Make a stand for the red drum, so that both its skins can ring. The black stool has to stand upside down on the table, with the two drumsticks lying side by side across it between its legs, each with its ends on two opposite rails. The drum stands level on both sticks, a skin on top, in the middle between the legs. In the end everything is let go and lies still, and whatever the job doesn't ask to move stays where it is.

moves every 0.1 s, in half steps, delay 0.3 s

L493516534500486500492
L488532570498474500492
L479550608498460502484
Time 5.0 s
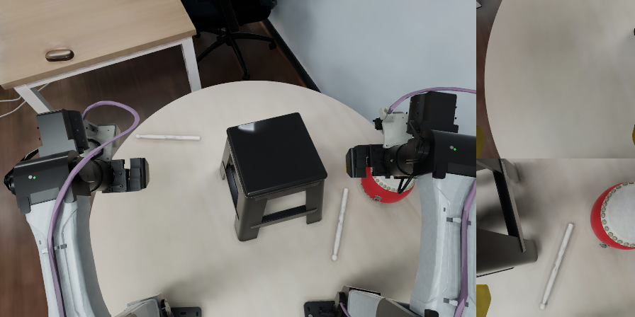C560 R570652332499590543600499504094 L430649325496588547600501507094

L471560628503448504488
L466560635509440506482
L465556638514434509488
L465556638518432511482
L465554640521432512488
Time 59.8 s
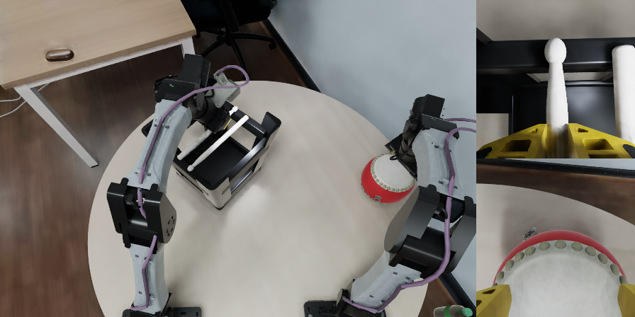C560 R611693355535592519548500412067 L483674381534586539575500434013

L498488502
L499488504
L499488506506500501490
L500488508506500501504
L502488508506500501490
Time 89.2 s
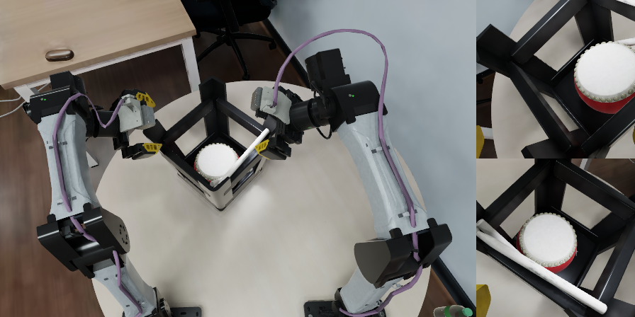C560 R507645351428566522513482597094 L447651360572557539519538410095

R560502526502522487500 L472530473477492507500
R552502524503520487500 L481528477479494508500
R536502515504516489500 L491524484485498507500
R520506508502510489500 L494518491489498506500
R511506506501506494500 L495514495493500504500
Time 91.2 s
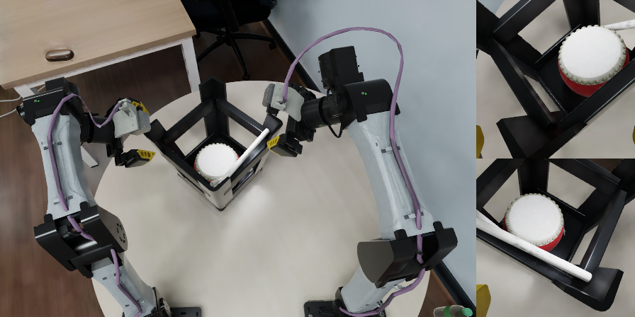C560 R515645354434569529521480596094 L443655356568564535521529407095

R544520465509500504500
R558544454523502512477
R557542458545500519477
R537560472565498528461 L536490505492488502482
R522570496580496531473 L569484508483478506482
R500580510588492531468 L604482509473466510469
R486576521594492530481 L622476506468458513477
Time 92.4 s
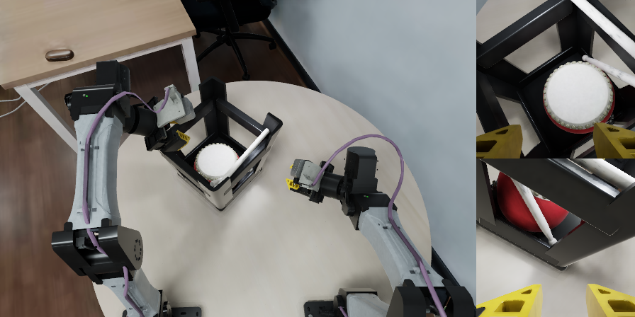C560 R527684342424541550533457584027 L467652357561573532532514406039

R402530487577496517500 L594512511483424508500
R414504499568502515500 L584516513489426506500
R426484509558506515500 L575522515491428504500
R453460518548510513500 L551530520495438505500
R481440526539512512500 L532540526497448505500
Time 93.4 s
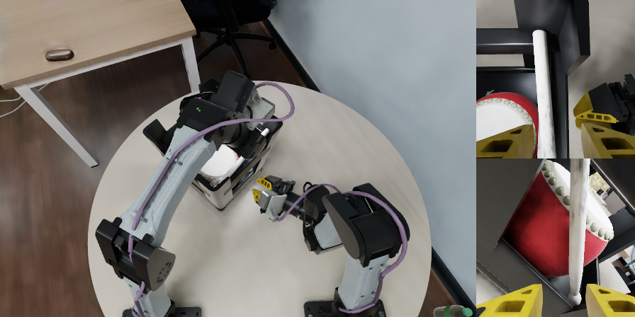C560 R506701343416511554531429563027 L503662354534587537577497436029

R502486502507506503500 L497496517511492502500
R500488500505504503500 L497498517509492502500
R500494498 L499498515509492502500
R499498496 L498498511507494503500
R501502496 L497498507506496501500
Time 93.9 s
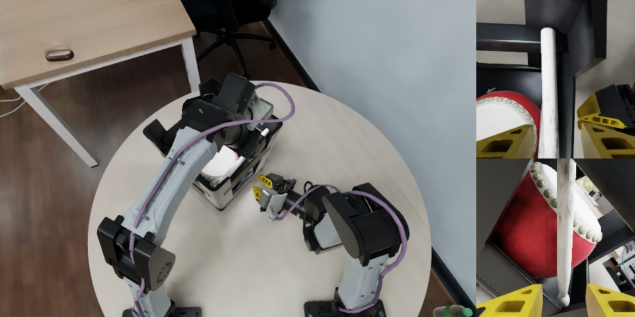C560 R506699344417508556533427560027 L502663355533587538579497439029

R501504496 L500496502
L502494500
L502488498
L500486498
L499488496
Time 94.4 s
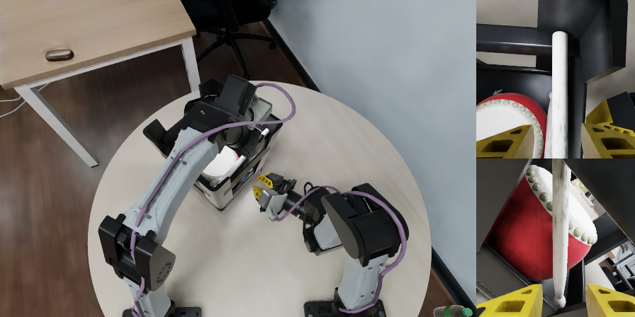C560 R506698344418507557535427559027 L502665357530586541581499442029

L499490496
L500492498
hold
hold
hold
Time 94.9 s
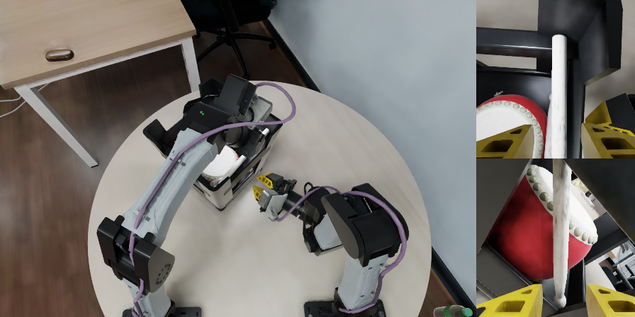C560 R506698344418507557535427559027 L502663357531585542581500442029

L502518500498502502500
L502534502499504504500
L504548501499504504500
L504552501499506504500
L505542503502506502500
L506532507504506501500
L505524505506504499500
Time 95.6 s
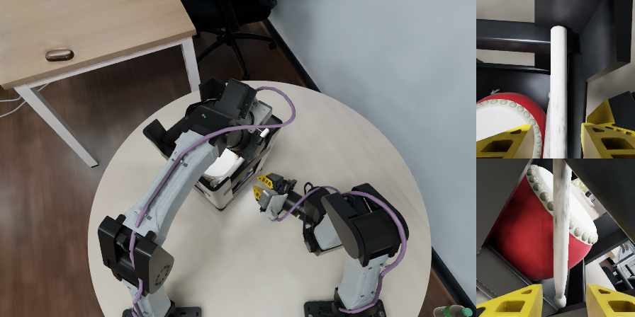C560 R506699344418507557535427559027 L502668356530587540581500441029

L505518505506504499500
L503514504504504499500
L503508504
L503504504
L502504500
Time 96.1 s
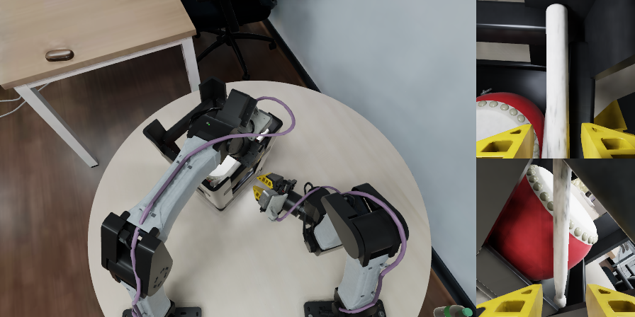C560 R506699344418507557535427559027 L502675357529587540580500441029

L502506498
L500506498
L500506498
L500504498
hold
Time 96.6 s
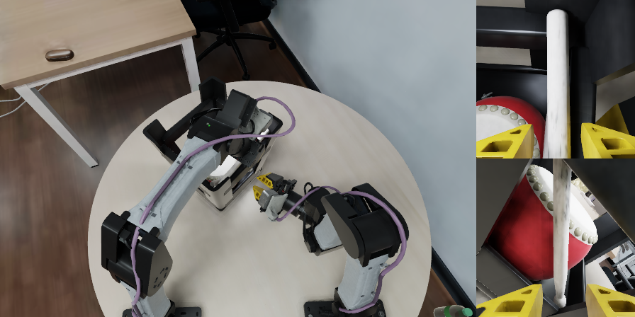C560 R506699344418507557535427559027 L502675357530586541580500440029

hold
L502502498500500500478
L502502498500500500478
L500502498500500500490
hold
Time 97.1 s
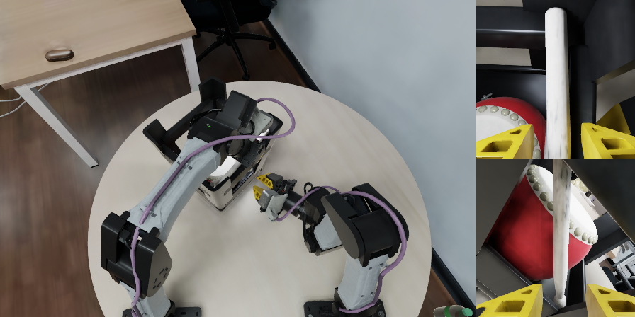C560 R506699344418507557535427559027 L503676357530586541579501439024

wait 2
L498492500
L498480502
L493462506
L488444511
L481430518
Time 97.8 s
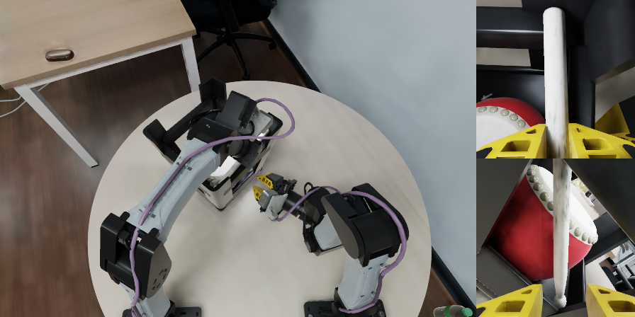C560 R506699344418507557535427559027 L503676357531586541579501439013

L474434522495500503490
L458444517491496504490
L450454506487494507490
L432464485487488507490
L420464476489484504490
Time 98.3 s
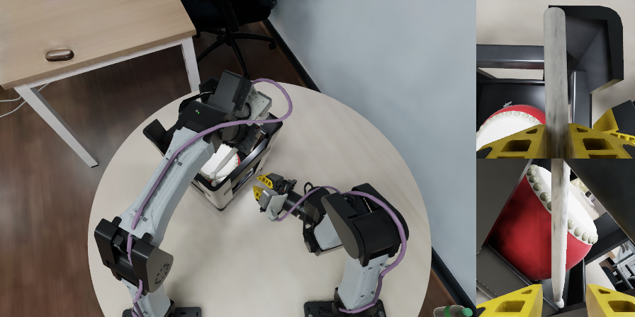C560 R506699344418507557535427559027 L501659360533582546579503439013

L399474463489476504490
L385460456496470501490
L373452448504466499490
L369462447508462498490
L366484454507458496490
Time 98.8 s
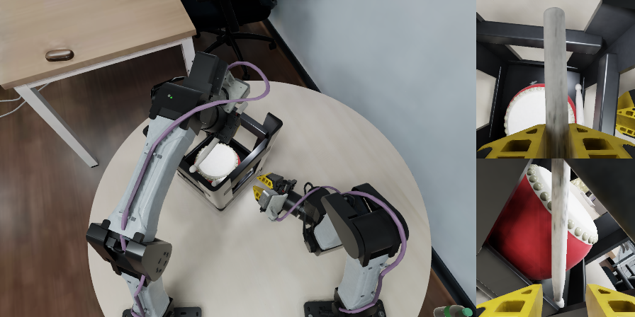C560 R506699344418507557534427559027 L487651359526585546585502447013

L368500464507456496490
L370508473511456496490
L373510477516456497490
L375516478518458496490
L378518480520458498490
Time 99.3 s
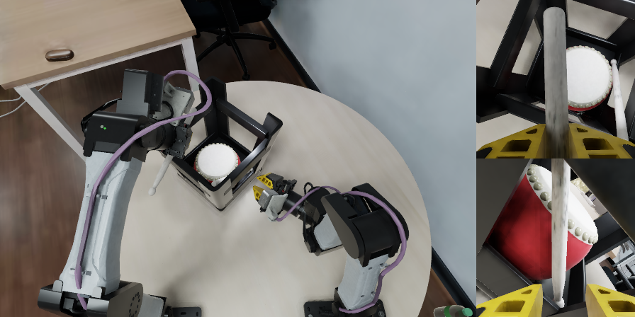C560 R506699344418507557534427559027 L460646347515583554595502469013

L385530485520462498490
L391542487518464498490
L405560493514470497490
L412572498510476498490
L427586505506484499490
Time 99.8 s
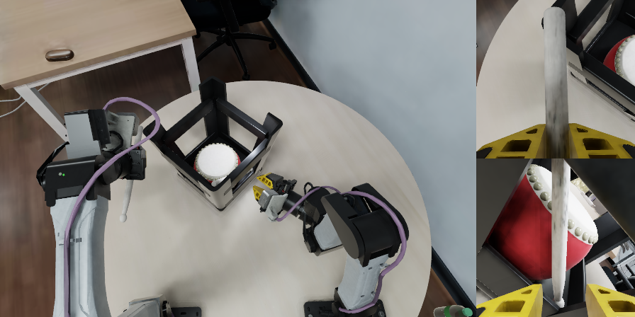C560 R506699344418507557534427559027 L434654338498579561600502500013

L436594509504488501490
L447598513502492502490
L449600512500494502490
L452602516498496502490
L454612515496498503490
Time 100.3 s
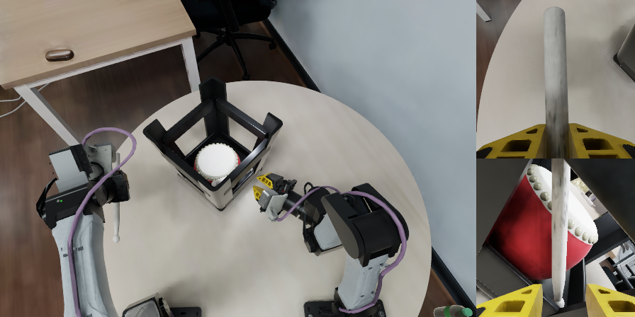C560 R506699344418507557534427559027 L419675332491581557599500517013

L460616512496498501490
L462612512496498503490
L464598515498498502490
L465588517
L471570516503498505490
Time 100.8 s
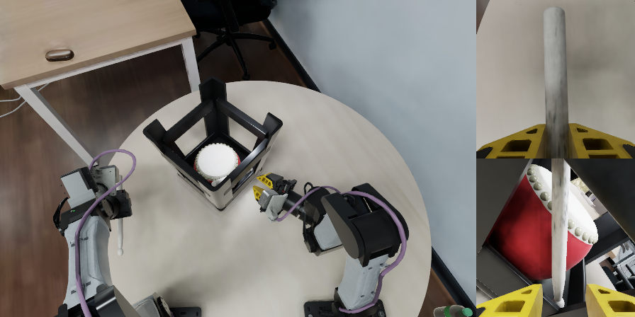C560 R506699344418507557534427559027 L413700330490586550598499520013

L475558517505500505490
L481536518505500505490
L483526516505500503490
L486514511
L487510509
